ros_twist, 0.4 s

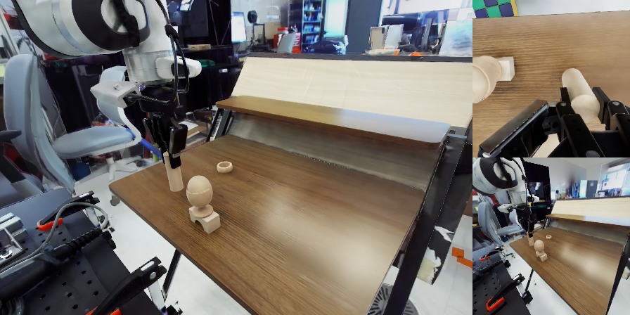R 510 81 101, -1 0 -100, 1 100 0, 30. Camera 286 -385 334, 60 67 -43, 72 -69 -7

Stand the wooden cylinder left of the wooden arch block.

twist: {linear: {x: -0.016, y: 0.010, z: -0.032}, angular: {x: 0.00, y: 0.00, z: 0.00}}
gripper: {position: 0.000}
